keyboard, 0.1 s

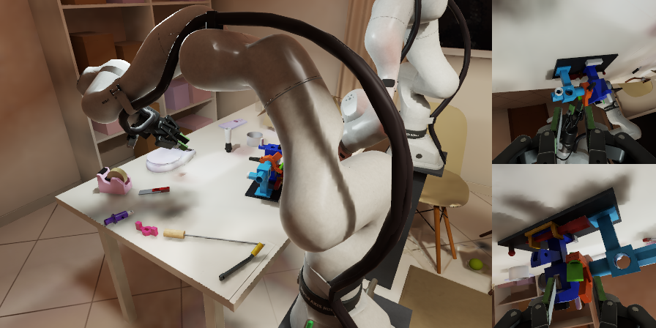R 166 516 956, -63 62 46, -69 -18 -71, 43. L -206 431 936, 72 67 17, 2 -27 96, 26. Camera 642, 0 48 88, 100 1 0

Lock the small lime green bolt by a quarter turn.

R> a5 f4 w3 x1
